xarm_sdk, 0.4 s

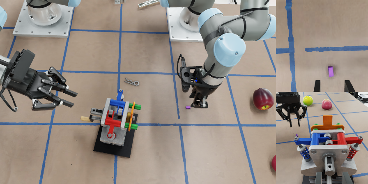R 561 -136 218, 16 86 -49, 98 -18 0, 29. L 484 282 71, -2 -4 -100, -100 2 2, 33. Camera 866 18 799, -50 6 -87, 2 100 6
right.set_servo_cartesian([560.9, -135.7, 217.8, -179.5, -60.5, 79.1])
right.set_gripper_position(279)
left.set_servo_cartesian([483.5, 282.2, 71.2, 179.1, -2.1, -91.0])
left.set_gripper_position(323)

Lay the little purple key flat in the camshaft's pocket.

right.set_servo_cartesian([561.0, -135.8, 218.0, -179.5, -60.6, 79.1])
right.set_gripper_position(282)
left.set_servo_cartesian([481.5, 285.4, 52.9, 179.9, -0.1, -85.2])
left.set_gripper_position(319)
